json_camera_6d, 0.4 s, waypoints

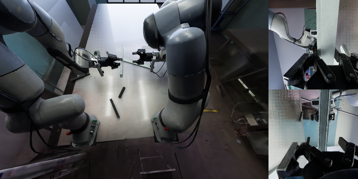R -14 -269 734, -100 5 -2, -1 -50 -86, 81. L -103 -223 696, 100 -3 4, -2 49 87, 46. Camera 704, 3 -49 -87
{"right": {"position": [-0.014, -0.269, 0.734], "rotation": [0.058, 0.862, -0.503, -0.007, -0.503, -0.864], "gripper": 0.081}, "left": {"position": [-0.103, -0.223, 0.696], "rotation": [0.048, 0.870, -0.491, -0.018, 0.493, 0.870], "gripper": 0.046}}

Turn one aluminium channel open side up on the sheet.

{"right": {"position": [-0.013, -0.279, 0.730], "rotation": [0.039, 0.872, -0.489, 0.022, -0.490, -0.872], "gripper": 0.080}, "left": {"position": [-0.103, -0.223, 0.695], "rotation": [0.048, 0.870, -0.491, -0.023, 0.492, 0.870], "gripper": 0.005}}
